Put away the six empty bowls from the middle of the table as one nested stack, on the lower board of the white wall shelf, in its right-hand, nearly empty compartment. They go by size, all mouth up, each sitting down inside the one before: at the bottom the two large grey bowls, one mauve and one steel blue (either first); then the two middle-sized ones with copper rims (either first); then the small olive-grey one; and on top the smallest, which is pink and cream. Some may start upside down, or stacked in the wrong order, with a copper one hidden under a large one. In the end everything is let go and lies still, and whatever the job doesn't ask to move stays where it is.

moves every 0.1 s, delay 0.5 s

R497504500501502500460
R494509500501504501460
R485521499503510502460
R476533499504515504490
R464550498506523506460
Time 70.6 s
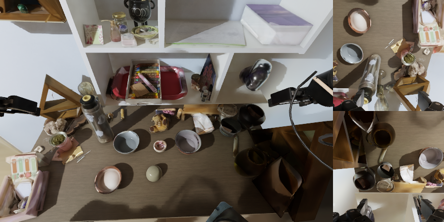C550 R586587328498588548400500496088 L402589319498589545400499496088

R455563498508529507465
R447574498509534509479
R442580497510538509478
R440583497511540510486
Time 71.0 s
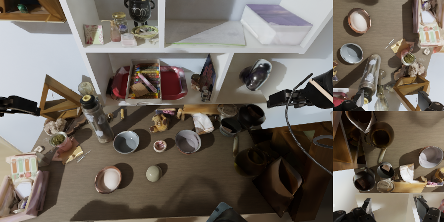C550 R585589329499587549400499499069 L402589319498589545400499496088

R438585496512542510500
R438586496513542511500
R437586495513542511500
R437586494513542511500
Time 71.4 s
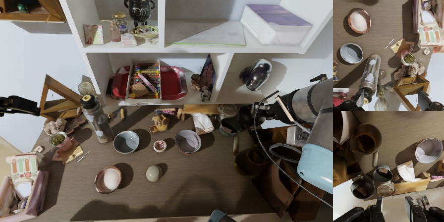C550 R575603328506585553402494521036 L402589319498589545400499496088

R437585494513541510500
R442580494512538509500
R446574494511535508500
R454563495509530507500
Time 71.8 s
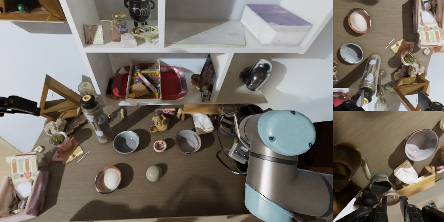C550 R561623328518581556416483552026 L402589319498589545400499496088

R461554495508525506500
R470540497506519504500
R478530498504513503500
R486519499503508502500
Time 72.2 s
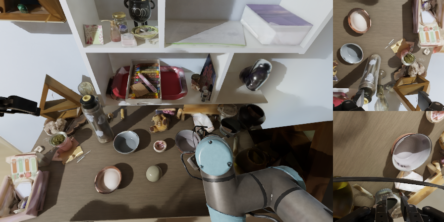C550 R546644328531578555440471575026 L402589319498589545400499496088

R491511500502505501500
R495505501
R497502501
hold
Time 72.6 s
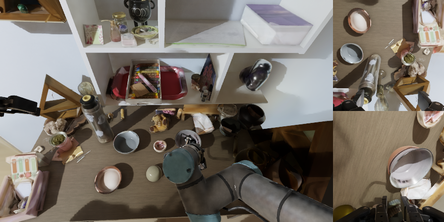C550 R537656327538576552458464583026 L402589319498589545400499496088

hold
hold
hold
hold
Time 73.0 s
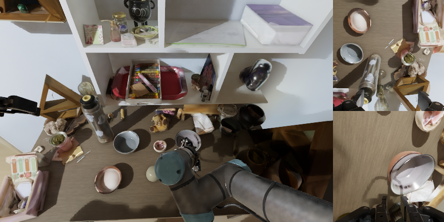C550 R534661326541575551464461585026 L402589319498589545400499496088

hold
R501507503
R503514506
R504525512
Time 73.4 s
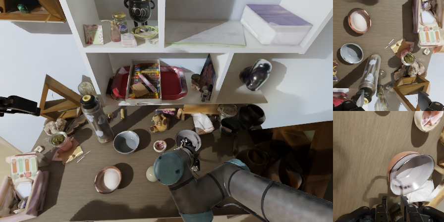C550 R534661326541575551465461585026 L402589319498589545400499496088

R507535516
R507539518
R508541518
R507536515
R506531513
R505522508500500500474
R503515505500500500474
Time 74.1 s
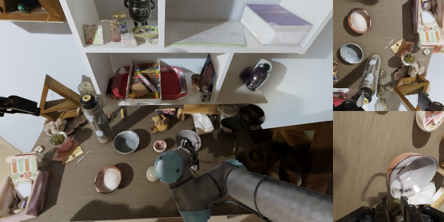C550 R534666329541575552465461585026 L402589319498589545400499496088

R502509502499500500474
R501505501
R501502500499500500485
R501501500500500500495
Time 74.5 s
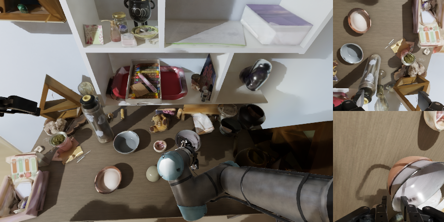C550 R536675333541575552465461585026 L402589319498589545400499496088

R501501500500500500495
R501501500500500500495
hold
hold
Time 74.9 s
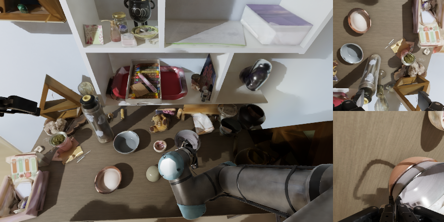C550 R536677334541575551465461585005 L402589319498589545400499496088

R500493499
R500486499
R500465499
R500445500
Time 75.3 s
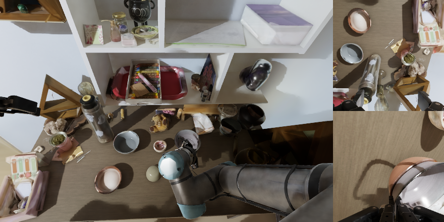C550 R536677334541575551465461585005 L402589319498589545400499496088

R511425501501497500495
R522412502501495500495
R546415504501489500495
R566422506500485500495
R583433507500481500495
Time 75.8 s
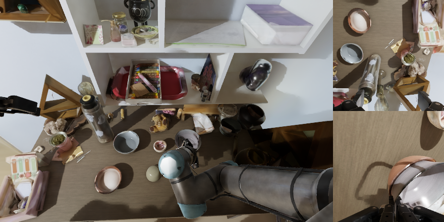C550 R537676334541576551465462585005 L402589319498589545400499496088

R594442507500478500495
R599447507501477500495
R602449507502476500495
R602450511502476499495
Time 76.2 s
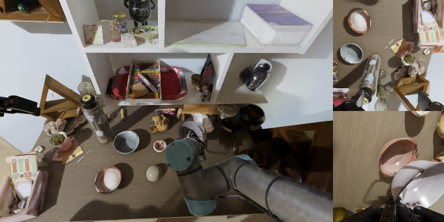C550 R540659335540576552462462584005 L402589319498589545400499496088

R602451514502476499495
R592455533502478499495
R583458552503480499495
R559469574502485499496
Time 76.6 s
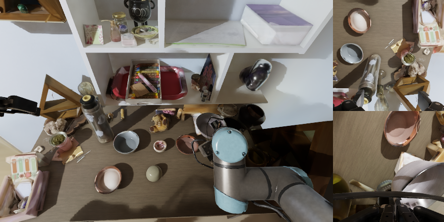C550 R563642337529577557448462577005 L402589319498589545400499496088

R538481591502489500496
R518492599501493500496
R503499603501496500496
R495503594
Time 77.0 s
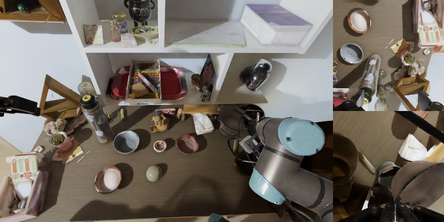C550 R587631341517577562434462565005 L402589319498589545400499496088

R491504584
R491503565
R492502549
R495501531
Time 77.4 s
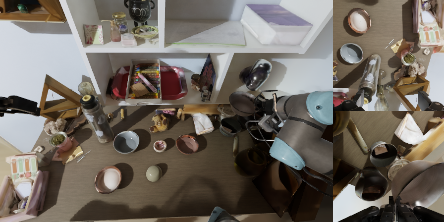C550 R598625361510576564428461557005 L402589319498589545400499496088

R496500518
R498499510
R499498505
R499498502
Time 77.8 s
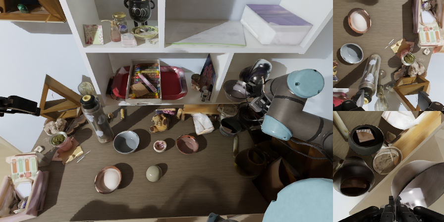C550 R597626381509576565427461556005 L402589319498589545400499496088

R499498501
hold
hold
hold
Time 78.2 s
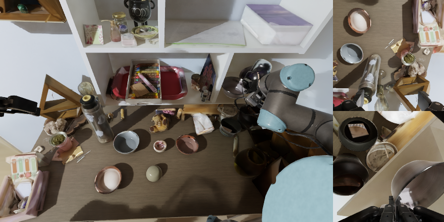C550 R596627387509576565427461556005 L402589319498589545400499496088

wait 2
R500501504
R500503508501500499496
R500506509
R500509510
R500508507
R500506505
R502504502500500500520
R503504500500500500520
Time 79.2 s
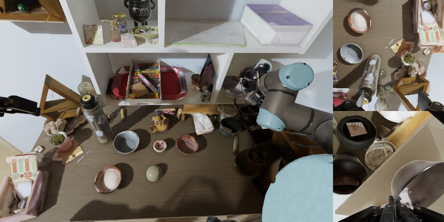C550 R596626388510575565427461556005 L402589319498589545400499496088

R503503499500500500520
R503503499500500500520
R502503498500500500512
R501503499
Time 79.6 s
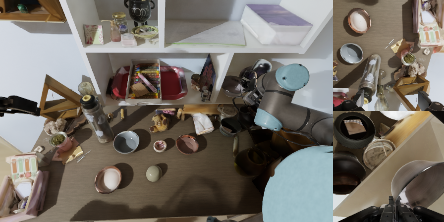C550 R596628390510575566427461556005 L402589319498589545400499496088

R500503499
R500502499
R500502499
R500502499
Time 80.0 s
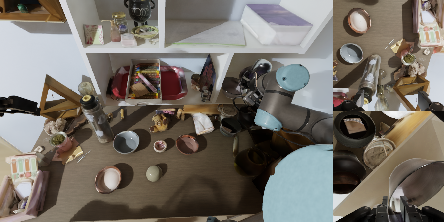C550 R597628390510574566427461556025 L402589319498589545400499496088

hold
hold
hold
hold
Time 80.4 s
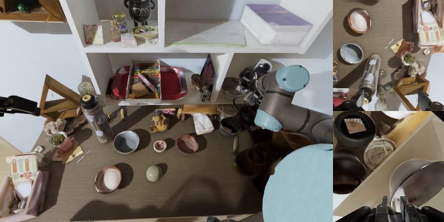C550 R597628390510574566427461555024 L402589319498589545400499496088

hold
R500494497
R499488492
R498476478
R498465465
R500469441
R503475421
R490490410
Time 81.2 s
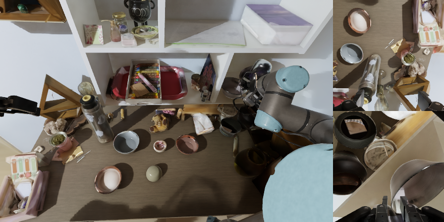C550 R597629389510574566427461556024 L402589319498589545400499496088

R477502405
R451516419499500500511
R430526434499500499511
R413533452499500499511
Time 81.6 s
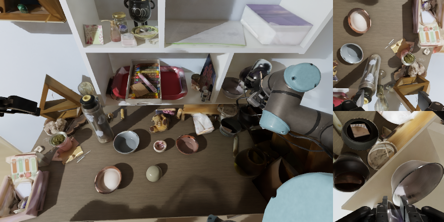C550 R597622381510575566427461556024 L402589319498589545400499496088

R402536464499500499511
R396537472
R393538477499500499500
R392538479
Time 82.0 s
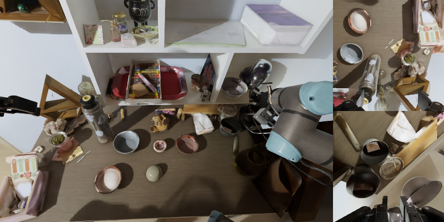C550 R592621360510575566427461556024 L402589319498589545400499496088

R391539480499500499500
R390539480
R390539480499500498500
R390538480
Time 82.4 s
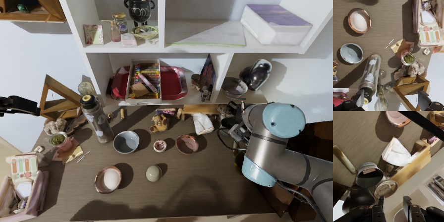C550 R569630351511575565426462556036 L402589319498589545400499496088

R390537480
R389537480
R389538480499500499500
R389538481
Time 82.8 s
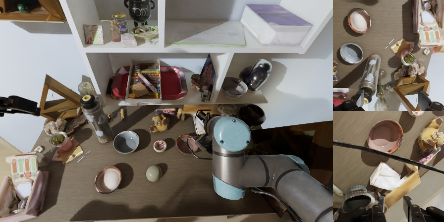C550 R543639347511576564426464557036 L402589319498589545400499496088

R389539481
R392538481499500498500
R395537481
R408532483
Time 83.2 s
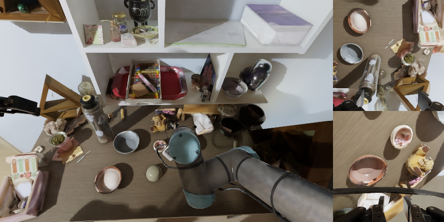C550 R517649342512577563426465557036 L402589319498589545400499496088

R419528485
R438522489
R454516492
R470510495
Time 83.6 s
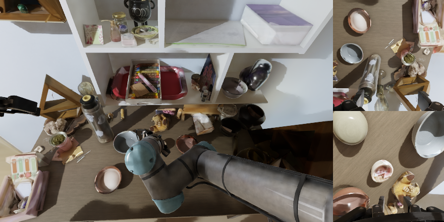C550 R491658338513577562425466557036 L402589319498589545400499496088

R482506497
R490503498
R495501499
R497500499
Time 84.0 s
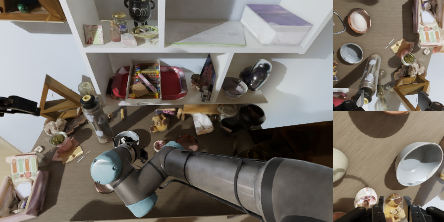C550 R471665335514577562425467557036 L402589319498589545400499496088

hold
hold
hold
hold
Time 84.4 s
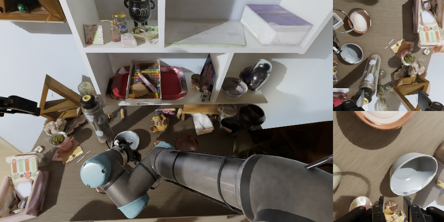C550 R465667334514577562425467557036 L402589319498589545400499496088

hold
hold
R500507503
R500513506
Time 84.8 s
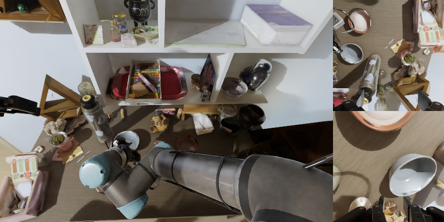C550 R465667334514577562425467557036 L402589319498589545400499496088

R499524511
R499533516
R499538517
R499540518
R499535516
R500530514
R500521510499500500465
R500514506499500500465
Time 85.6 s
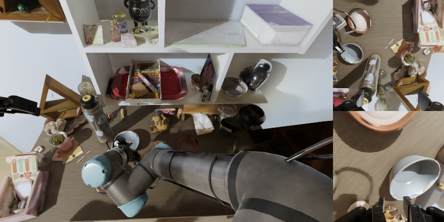C550 R465672336514577562425467557036 L402589319498589545400499496088

R500508503499500500465
R500504502
R500502501500500500476
R500501501500500500492
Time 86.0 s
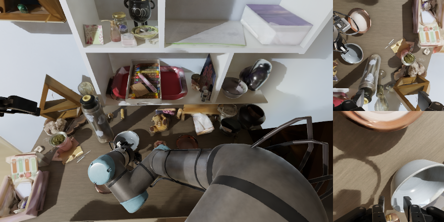C550 R464680340514577562425467557036 L402589319498589545400499496088

R500500500500500500495
R501500500500500500495
R501500499500500500495
hold
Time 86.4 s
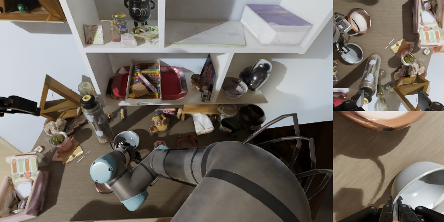C550 R464683341514578562425468558007 L402589319498589545400499496088

R501493499
R501486499
R502466499
R503446500
R521431500
R539421501
R563427500
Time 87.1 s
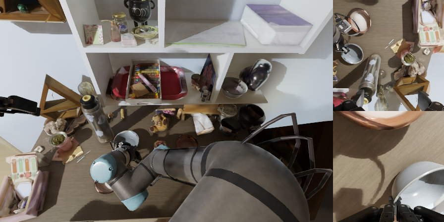C550 R464683341514578562425468558006 L402589319498589545400499496088

R582436499
R595445499
R602451498
R605454498
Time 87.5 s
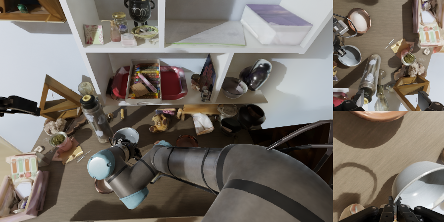C550 R466673341514578561425468558006 L402589319498589545400499496088

R607456498
R607457498
R608457498
R608458497
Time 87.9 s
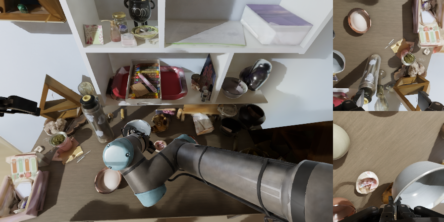C550 R484657341514578561425468558006 L402589319498589545400499496088

R608458497
R607458497
R607458497
R607458497
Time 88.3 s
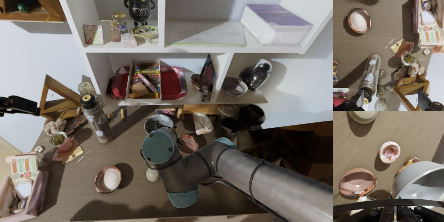C550 R509646341514578561425468558006 L402589319498589545400499496088

R607458497
R607458497
R607457497
R607457500
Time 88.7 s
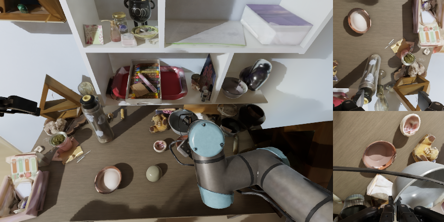C550 R535636341514578561425468558006 L402589319498589545400499496088

R607456504
R597460524
R588464543
R562474568
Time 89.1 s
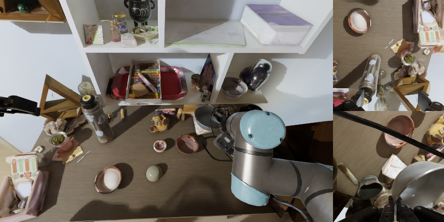C550 R561627340513578561425468558006 L402589319498589545400499496088

R540484587
R519493597
R504499602
R495502593
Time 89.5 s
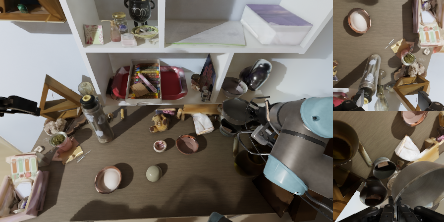C550 R586617342513578561425468558006 L402589319498589545400499496088

R491504583
R491503564
R493502548
R495501531
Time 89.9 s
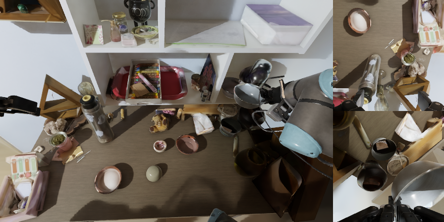C550 R599612360513578561425467558006 L402589319498589545400499496088

R497500518
R498499510
R499498505
R499498502
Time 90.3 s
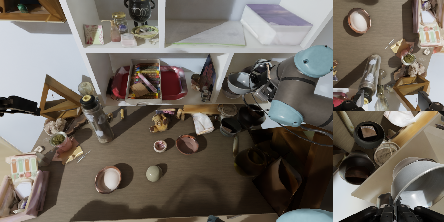C550 R597613380513578561425467558006 L402589319498589545400499496088

R499498501
R499498500
hold
hold
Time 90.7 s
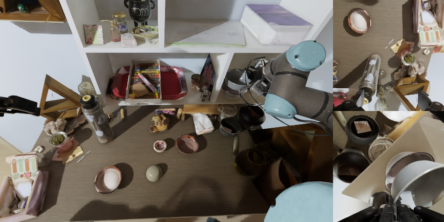C550 R597614386513578561425467558006 L402589319498589545400499496088

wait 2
R501505502
R501511505
R502520507501500501494
R502530509
R501531507
R501529505
R501522502
R501515501
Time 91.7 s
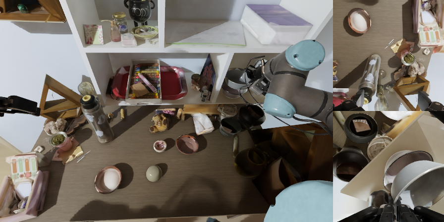C550 R597614387514577562425467557006 L402589319498589545400499496088

R502510499499500501519
R503507498499500501519
R503505498499500501519
R502505498499500501519
